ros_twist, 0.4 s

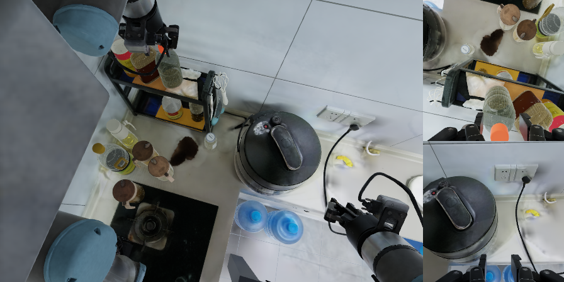R 373 -370 427, 48 -1 -88, -2 -100 0, 35. L 634 186 513, 15 3 -99, -21 98 0, 51. Camera 268 -62 1020, 30 8 -95, 26 -97 0

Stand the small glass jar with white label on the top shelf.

right_twist: {linear: {x: 0.000, y: 0.000, z: 0.000}, angular: {x: 0.00, y: 0.00, z: 0.00}}
right_gripper: {position: 0.036}
left_twist: {linear: {x: -0.097, y: -0.040, z: -0.037}, angular: {x: -0.13, y: 0.10, z: 0.50}}
left_gripper: {position: 0.050}
